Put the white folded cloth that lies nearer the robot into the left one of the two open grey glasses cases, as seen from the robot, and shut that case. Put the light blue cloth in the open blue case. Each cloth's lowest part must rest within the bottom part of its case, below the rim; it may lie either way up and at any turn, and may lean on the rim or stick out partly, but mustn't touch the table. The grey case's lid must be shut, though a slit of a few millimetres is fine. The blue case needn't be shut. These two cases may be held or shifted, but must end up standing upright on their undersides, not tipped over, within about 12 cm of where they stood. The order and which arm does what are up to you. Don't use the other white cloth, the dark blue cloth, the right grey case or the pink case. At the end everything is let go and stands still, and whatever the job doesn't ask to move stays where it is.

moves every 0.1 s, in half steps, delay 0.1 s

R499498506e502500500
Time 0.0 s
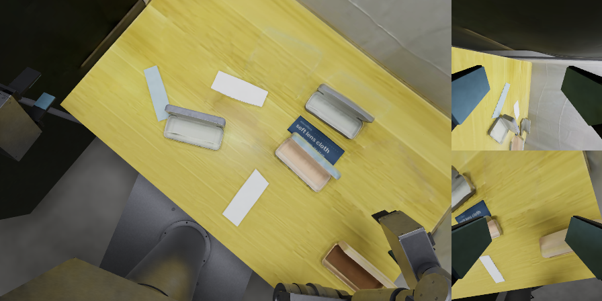C585 R586666219511597522543516411083e550649187 L397661300536536586517407532083e323637196

R499494522503494497500e504498501 L502494500
R496488544508486493500e507496504 L502494500
R486482562510482494500e513494507 L502496502
R474478578510478494500e516492512 L502494502
R461476592510472492500e519488515 L502496500
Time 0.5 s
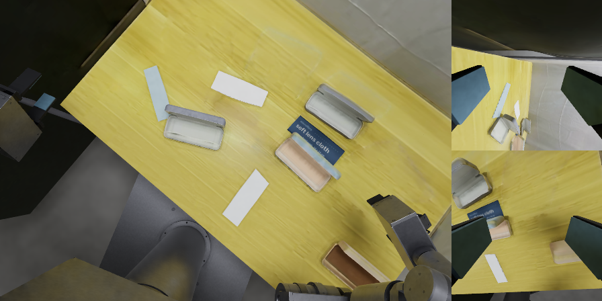C585 R583663231511595529554519418083e551647189 L397661300536536586518407532083e323637196

R443478598510468494500e521488515 L502496500
R423484598509466498500e521486517 L502496500
R407492588506464499500e521484517 L502496500
R392504572500464502500e522482519 L502496500
R379520555495466505500e522480519 L502496502
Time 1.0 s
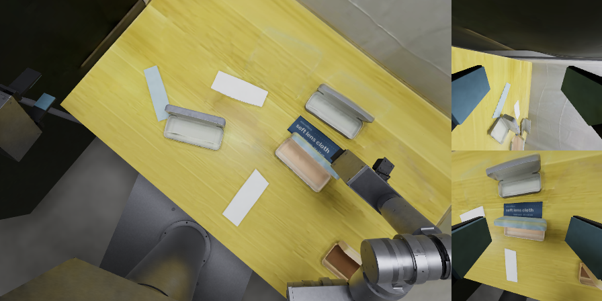C585 R562659256501592538578523442083e556643194 L397661300536536586518407532083e323637196

R376534532488468508500e520480519 L500496502
R377550508482472508500e520478519
R388560485477480509500e519480516
R399570465469486510500e516480518
R419572451466492507500e515478518
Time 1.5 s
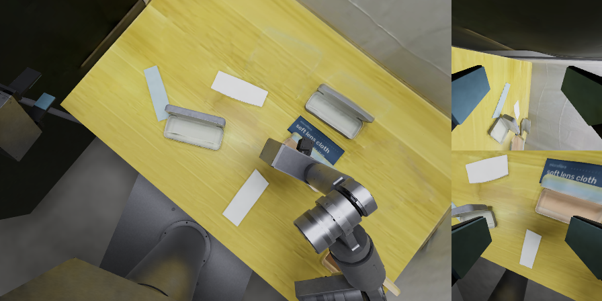C585 R528671260485597521589523460083e561638199 L397661300536536586517407532083e323637196

R431574440464498504500e515480516
R447572433464504504500e513482513
R464566433467508503500e514486509
R477562436467512499500e512486509
R486550442470514497500e508488508
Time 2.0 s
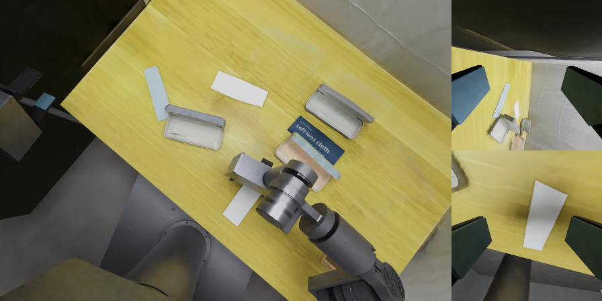C585 R512689243480597489587513453083e565633203 L397661300536536586517407532083e323637196

R492540451476516497500e507490506
R496534462480514498500e507492504
R500524473486510499500e503494503
R502514484492506498500e504498501
R502506492e502500500
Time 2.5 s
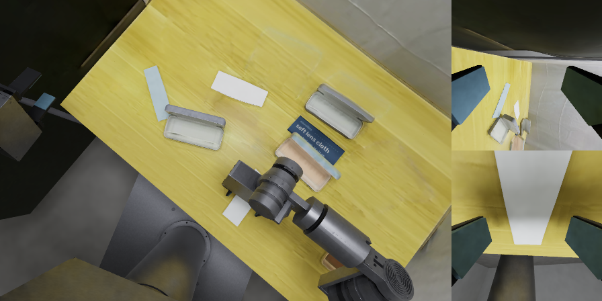C585 R510698233480594473582501442083e566630205 L397661300536536586517407532083e323637196

hold
hold
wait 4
R500502500500502500495
R498504500500502500495
R498504500498502500493
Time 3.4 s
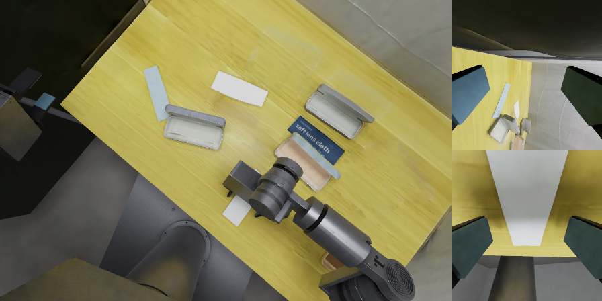C585 R511699232480594473581500441079e566630205 L397661300536536586517407532083e323637196

R498504500498502500493
R500502502500500500493
R500502500500500500493
R498504500500500500493
R498506500
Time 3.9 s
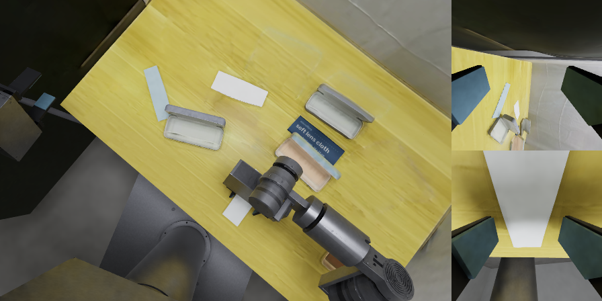C585 R511699233480594472580499440066e566630205 L397661300536536586517407532083e323637196

R500504500
R500504500
R500506500
R500504500
R500504500
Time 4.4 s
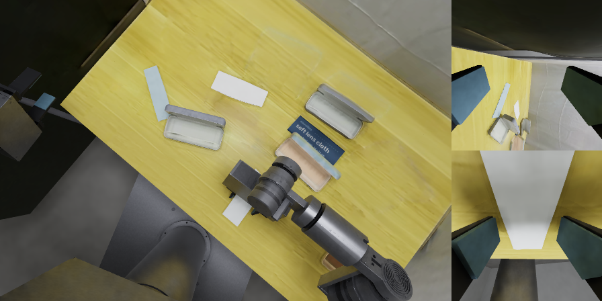C585 R510701232480594472580499440063e565631205 L397661300536536586517407532083e323637196

R498504500
R498504500
R500504500
R500504500
R500506500
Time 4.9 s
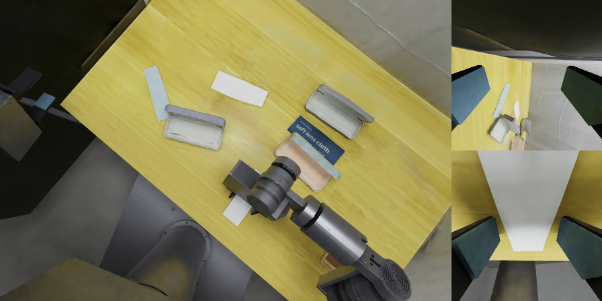C585 R510702232480594472580499440063e565631205 L397661300536536586517407532083e323637196

R500504500
R500504498
R500500500
R500500500
R500500498
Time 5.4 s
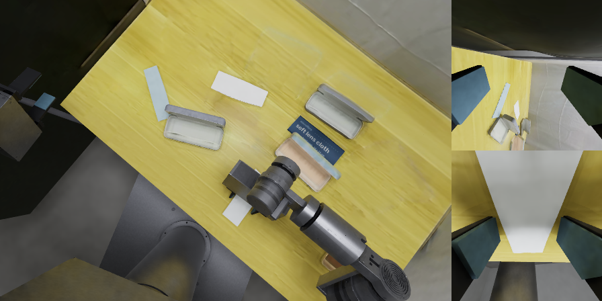C585 R510702233480594472580500440063e565631205 L397661300536536586517407532083e323637196

R502498498
R502498500
R500500500500500500495
R498504500500500500495
R500502500500500500493
R500500500500500500493
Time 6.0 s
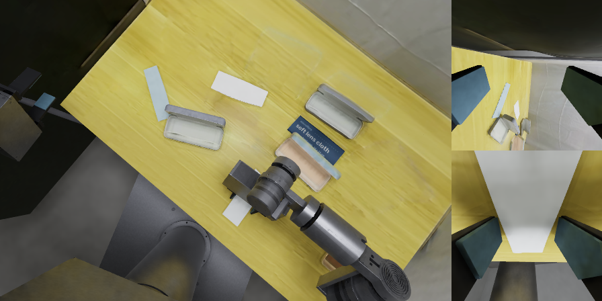C585 R510702233480594472580500440057e565631205 L397661300536536586517407532083e323637196

R500502500500500500493
R500500500500500500493
R500500498500500500493
R500500498500500500493
R500500500500500500493
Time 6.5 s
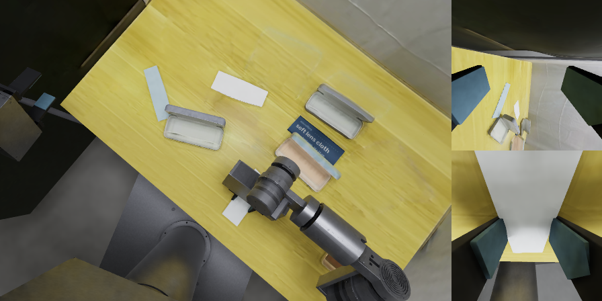C585 R510702233479594472580500440045e565631205 L397661300536536586517407532083e323637196

R500500500500500500493
R500500500500500500493
R500502500500500500493
R500500500500500500495
R500500500500500500506
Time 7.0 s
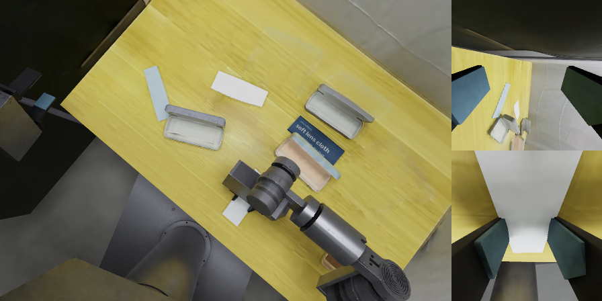C585 R510702233480594472580500440042e565631205 L397661300536536586517407532083e323637196

R498478502
R497454503
R493448511
R486450515
R489470512
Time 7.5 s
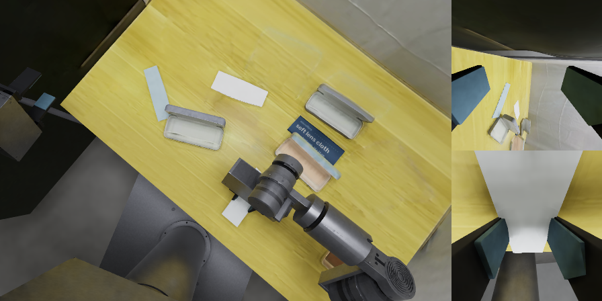C585 R509694234480594472580499440042e566629207 L397661300536536586517407532083e323637196

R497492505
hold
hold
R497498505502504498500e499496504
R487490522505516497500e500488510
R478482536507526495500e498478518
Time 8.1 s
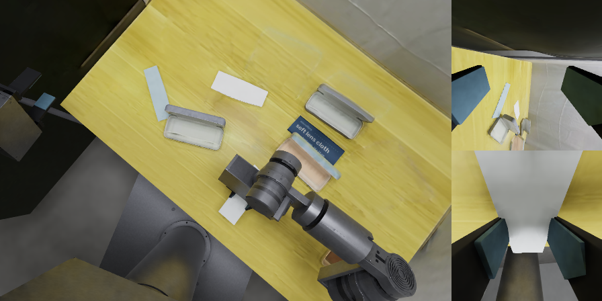C585 R508691236480594474578499437042e565626209 L397661300536536586517407532083e323637196

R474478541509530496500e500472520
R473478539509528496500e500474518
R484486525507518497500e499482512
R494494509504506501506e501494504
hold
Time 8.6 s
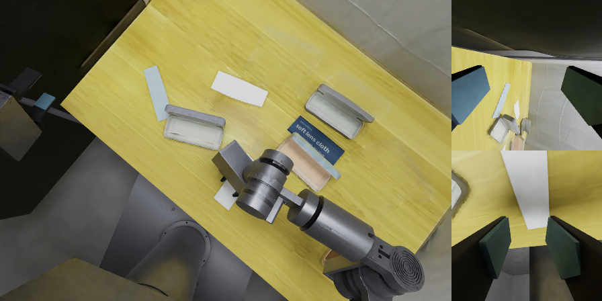C585 R502687244478596485562502422037e564621213 L397661300536536586517407532083e323637196

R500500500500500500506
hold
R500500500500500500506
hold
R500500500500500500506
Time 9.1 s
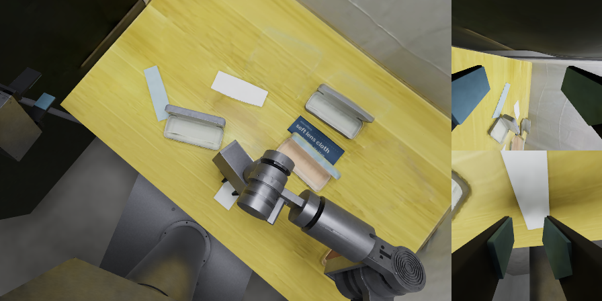C585 R502687244478596486562503422031e565621213 L397661300536536586517407532083e323637196

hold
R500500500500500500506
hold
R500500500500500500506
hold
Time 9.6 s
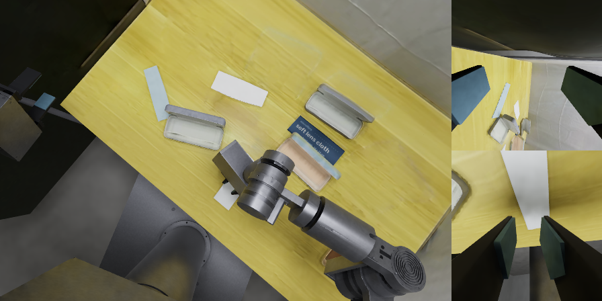C585 R502687244478596486562503422024e565621213 L397661300536536586517407532083e323637196

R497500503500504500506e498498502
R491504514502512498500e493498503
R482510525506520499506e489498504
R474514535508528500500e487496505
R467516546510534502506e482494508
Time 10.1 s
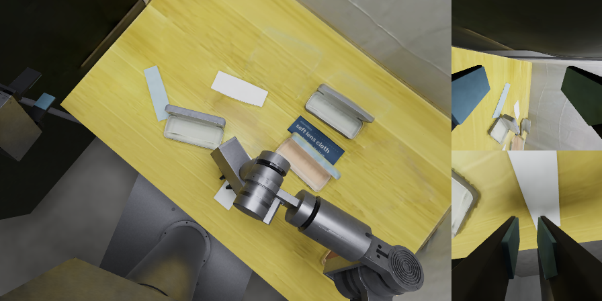C585 R499688248476597491552505415018e563620213 L397661300536536586517407532083e323637196

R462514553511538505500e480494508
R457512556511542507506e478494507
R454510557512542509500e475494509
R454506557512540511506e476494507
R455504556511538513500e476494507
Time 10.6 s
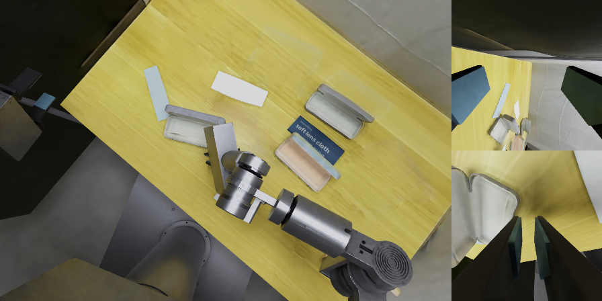C585 R487691263470595512515517403012e558619215 L397661300536536586517407532083e323637196

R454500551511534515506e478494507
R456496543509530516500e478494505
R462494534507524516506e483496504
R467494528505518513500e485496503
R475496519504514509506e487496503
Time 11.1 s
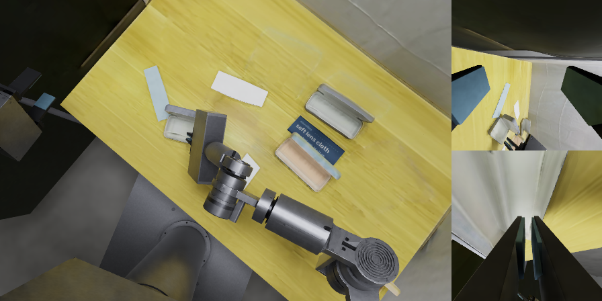C585 R476691276463588529483525405006e553618217 L397661300536536586517407532083e323637196

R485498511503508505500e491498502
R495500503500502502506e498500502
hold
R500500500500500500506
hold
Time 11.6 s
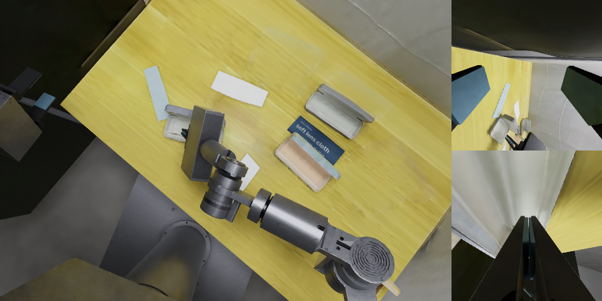C585 R474690278462586533477525406000e552617217 L397661300536536586517407532083e323637196

hold
R502486490500500500540
R505474479500500500540
R507460467500500500540
R510448457500500500540e533512489
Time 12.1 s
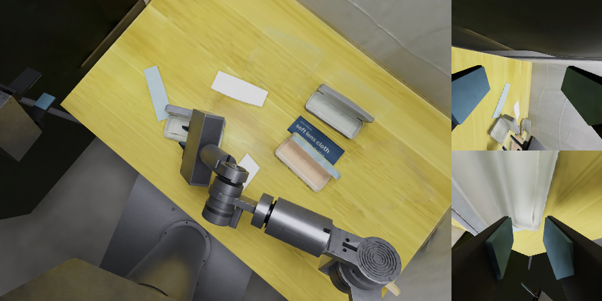C585 R473686274462586532477525406040e554617217 L397661300536536586517407532083e323637196

R508452463502500500533e526518485
R503462470502500502516
R504480482
R501496496
R500500500
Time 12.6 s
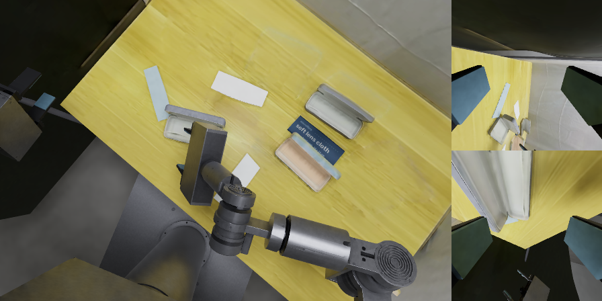C585 R475677266461586533478526406081e560618215 L397661300536536586517407532083e323637196

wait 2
R502502498498502500500e500500500
R507506497494508501500e500500500
R509510496489516502500e500500500
R515516495485522503500e500500500
R520520492481528504500e500502498
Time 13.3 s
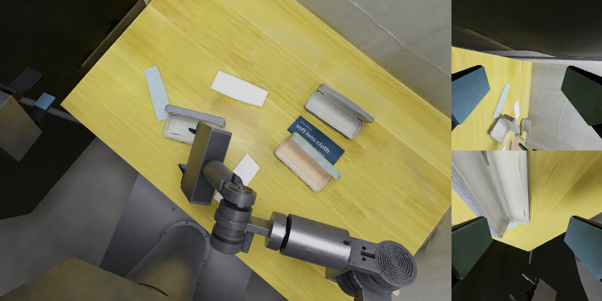C585 R477679266464588531469520407081e560618215 L397661300536536586517407532083e323637196

R525524491476536505500e500502498
R525526487472542504500e498502498
R530528484470546504500e498502498
R531528482470548504500e500504498
R531530478469552501500e498504498
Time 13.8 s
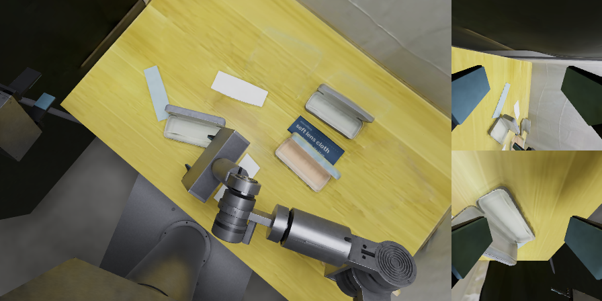C585 R484685263470593522436497424081e560619215 L397661300536536586517407532083e323637196

R532530474465556500500e498502498
R531528470465558500500e500502498
R529524470467558499500e500504498
R530524468468558497500e500504498
R526520467468558497500e500504498
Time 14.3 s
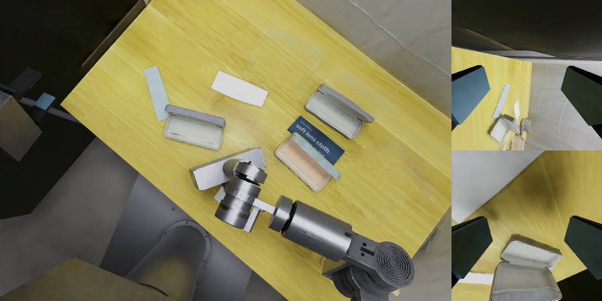C585 R493693255478597505406480473081e560620215 L397661300536536586517407532083e323637196

R524518466468556495500e498504498
R522516466471554493500e498504498
R520514466471552493500e500504498
R517510469473548494500e500502498
R514506472477542493500e498502498
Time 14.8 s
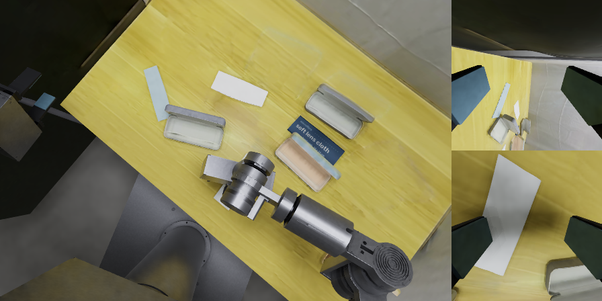C585 R499697246481597487405485529081e560621214 L397661300536536586517407532083e323637196

R511506476479536491500e498502500
R509506477483530492500e498502500
R506502483487524495500e500502498
R505502487489518495500e500502498
R504502493495510497500e500500500
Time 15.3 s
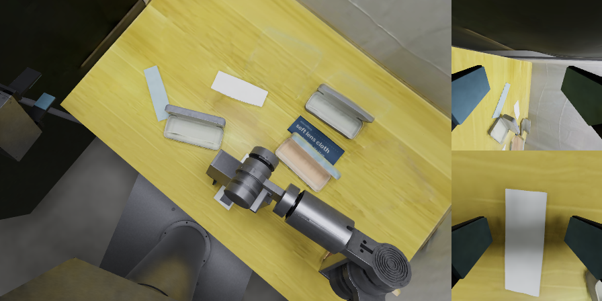C585 R501698241482596477417497556081e560621214 L397661300536536586517407532083e323637196

Re502500500
hold
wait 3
R500502500500500500495
R498504500500500502495
R498504500500500502493
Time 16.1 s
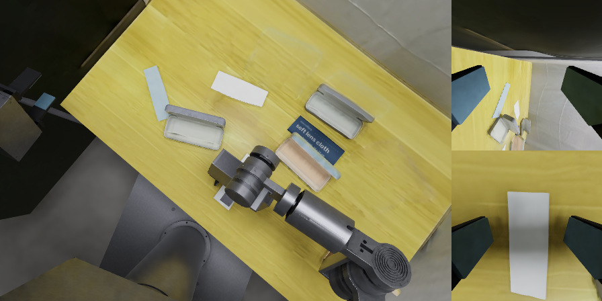C585 R502699240482595476420500560078e559621214 L397661300536536586517407532083e323637196

R500504500500500500493
R500504500500498500493
R500504498500498500493
R498504500500500500495
R498504500
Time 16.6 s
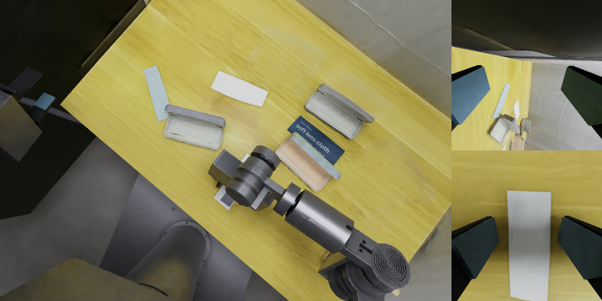C585 R502700239481595475420500560065e559622213 L397661300536536586517407532083e323637196

R500504500e495512493
R500504500e493512492
R498504500
R500504500
R500504500
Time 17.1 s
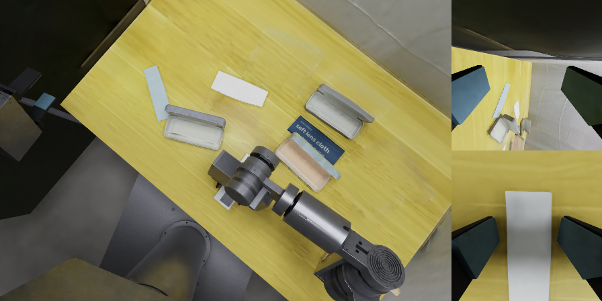C585 R502701239481595475420500560064e558623212 L397661300536536586517407532083e323637196

R500506500
R500504500
R500504500
R500504500
R500504500
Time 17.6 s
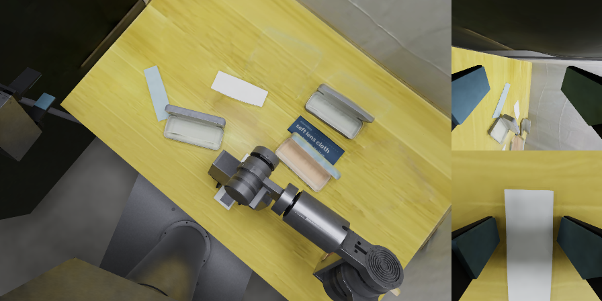C585 R502702239481595475420500560064e558624212 L397661300536536586517407532083e323637196

R500504500
R500504500
R500500500
hold
hold
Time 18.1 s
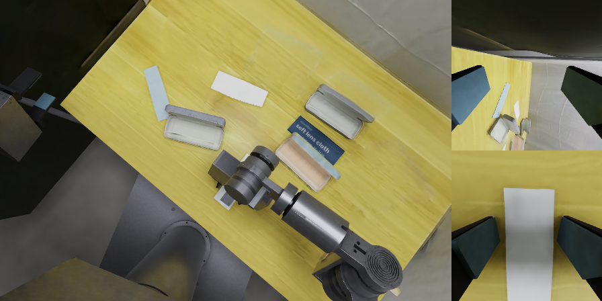C585 R502702239481595475420500560064e558624212 L397661300536536586517407532083e323637196

R502498500
R502496498
hold
R500502500500500500495
R500504500500500500495
R500502500500500500493
R500500500500500500493
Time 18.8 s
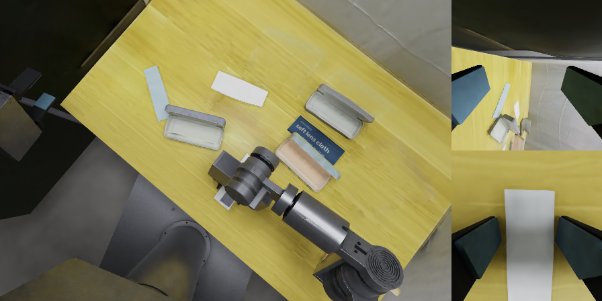C585 R502702239481595475420500560058e558624212 L397661300536536586517407532083e323637196

R500500500500500500493
R500500502500500500493
R500500502500500500493
R502500500500500500493
R500500500500500500493
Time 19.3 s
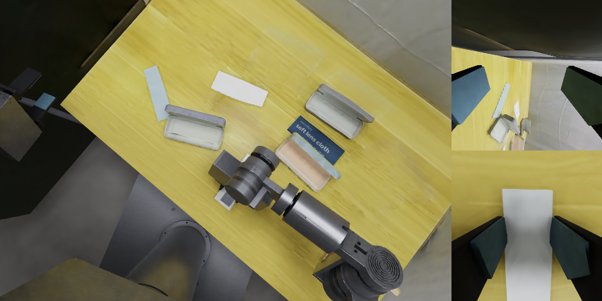C585 R502702239481595475420500560045e558624212 L397661300536536586517407532083e323637196

R500500500500500500493
R500500500500500500493
R500500500500500500493
R500500500500500500495
R500500500500500500506
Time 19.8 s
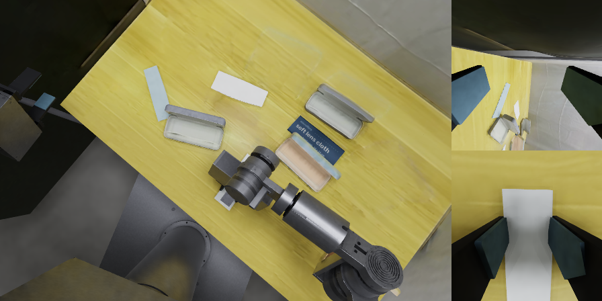C585 R502702239481595475420500560042e558624212 L397661300536536586517407532083e323637196

R498478502
R497454503
R493446513
R488448518
R489470512
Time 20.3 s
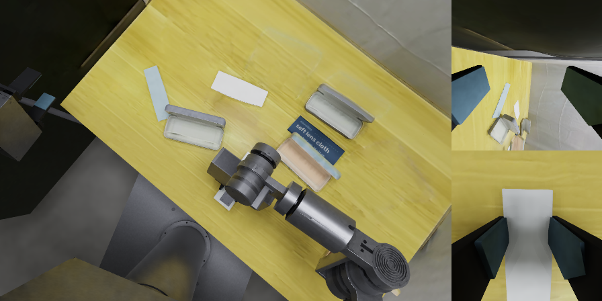C585 R502696240481595475420500560042e559621214 L397661300536536586517407532083e323637196

R497492503
hold
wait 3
R495500503502502500500e498500500
R487504513502512500500e496500501
R476506525504524501500e489500502
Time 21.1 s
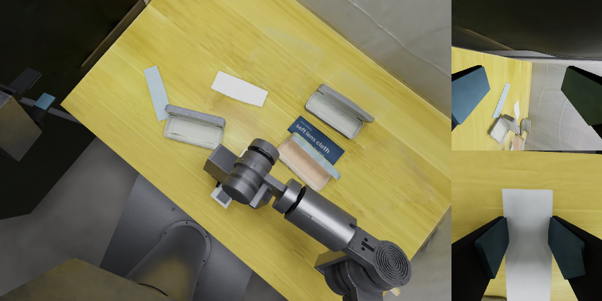C585 R499691242480595476422499562042e558619215 L397661300536536586517407532083e323637196

R467508536505532503500e489502502
R459508544507540506500e485502501
R451506555507548506500e484502500
R448504560506552510500e479502502
R447502562506554511500e482502500
